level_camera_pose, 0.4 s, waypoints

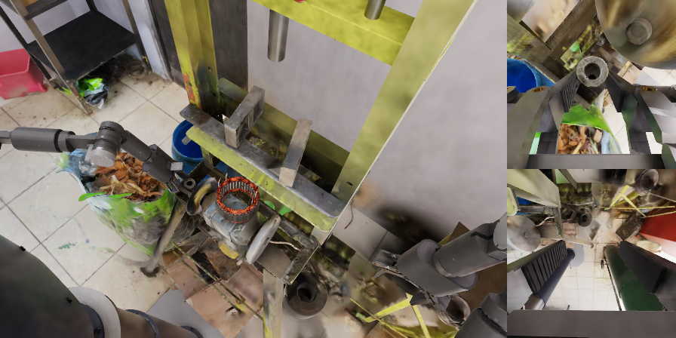R 293 679 124, -3 100 0, 78 3 -62, 74. L -216 935 495, 41 91 1, 3 0 -100, 38. Camera 1654, 0 86 51, 100 0 0
R573670281497600500578503438074 L446734374541591501503500400038

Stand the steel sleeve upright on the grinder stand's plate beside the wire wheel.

L446735374541591501503500400000
